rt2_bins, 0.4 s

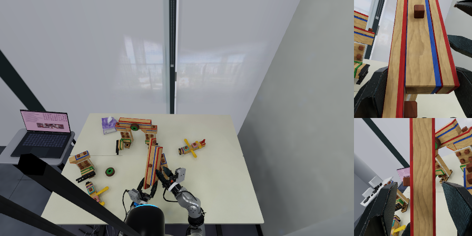R 311 -22 243, 77 63 9, 54 -58 -61, 49. L 290 30 173, 85 -42 32, -51 -80 31, 64. Camera -62 -68 1000, 68 -4 -73, -3 -100 2

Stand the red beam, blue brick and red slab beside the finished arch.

0 123 124 127 128 128 128 102 128 128 128 128 128 128 185
